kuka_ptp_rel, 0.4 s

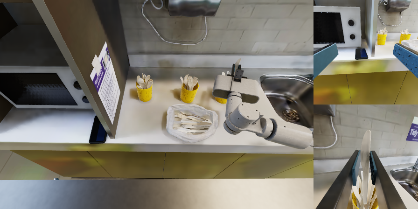R joints -41 66 14 -104 -39 94 81, 607 -363 256, 94 -34 3, -34 -94 8, 15. L joints -29 -65 149 -107 145 76 -119, 159 280 135, 100 -9 1, -9 -100 0, 94. Torso joints 308. Base. Head 0 52. Camera 60 -1 681, 62 0 -78, -1 -100 0

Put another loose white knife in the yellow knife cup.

R: PTP_REL {A1 -3.96, A2 1.12, A3 0.85, A4 6.98, A5 -3.98, A6 -3.17, A7 8.86}
R: GRIP(10.3)
SET_base({forward 0.0, left 0.0, turn_left -0.05})
